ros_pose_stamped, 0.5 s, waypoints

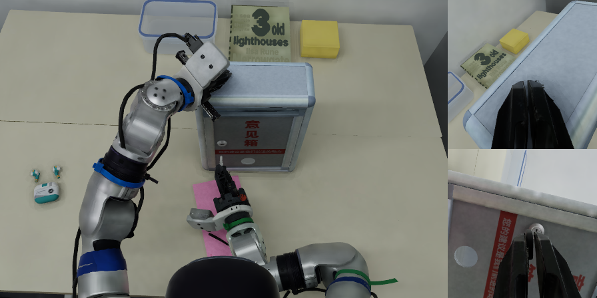R 355 11 131, 95 27 -12, 5 24 97, 5. L 464 1 295, 66 -63 -41, -75 -61 -26, 0. Camera 2 3 870, 48 0 -88, 0 -100 0
right_pose: {position: {x: 0.3547, y: 0.0110, z: 0.1307}, orientation: {x: 0.382, y: 0.642, z: 0.485, w: 0.455}}
right_gripper: {position: 0.0047}
left_pose: {position: {x: 0.4636, y: 0.0012, z: 0.2951}, orientation: {x: 0.728, y: -0.421, z: 0.527, w: 0.126}}
left_gripper: {position: 0.0000}

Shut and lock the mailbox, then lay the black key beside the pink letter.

right_pose: {position: {x: 0.3580, y: 0.0118, z: 0.1415}, orientation: {x: 0.376, y: 0.631, z: 0.495, w: 0.463}}
right_gripper: {position: 0.0000}
left_pose: {position: {x: 0.4626, y: 0.0038, z: 0.2692}, orientation: {x: 0.752, y: -0.422, z: 0.492, w: 0.120}}
